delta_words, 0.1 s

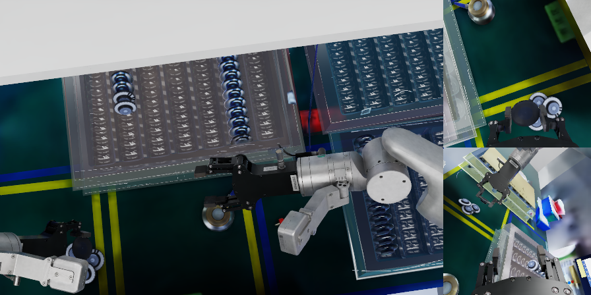R -17 827 125, -97 24 -7, -23 -72 65, 53. L -240 937 36, 52 85 8, -15 18 -97, 40. Camera 1021, 0 98 22, 100 0 0

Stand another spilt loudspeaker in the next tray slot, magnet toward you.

R left 26 down 11 away 1 L right 13 up 12 away 15 tipaway 3 cw 9 tipleft 2 close 11
